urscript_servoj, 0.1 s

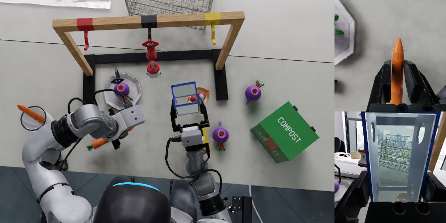R joints -5 -16 21 -20 3 -4 -12, 319 -70 136, 94 26 20, 24 -96 11, 60. L joints -64 51 -42 -15 -88 92 16, 239 100 35, 11 -19 -98, -85 -53 0, 15. Camera 86 -43 927, 24 2 -97, 10 -100 0
servoj([-0.0890, -0.2708, 0.3736, -0.3474, 0.0499, -0.0614, -0.2013]) # right
rq_move(64) # right
servoj([-1.1133, 0.8893, -0.7345, -0.2646, -1.5424, 1.6123, 0.2815]) # left
rq_move(207) # left

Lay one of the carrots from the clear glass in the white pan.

rq_move(195) # right
servoj([-1.1701, 0.9072, -0.8516, -0.2392, -1.5185, 1.5297, 0.2349]) # left
rq_move(255) # left
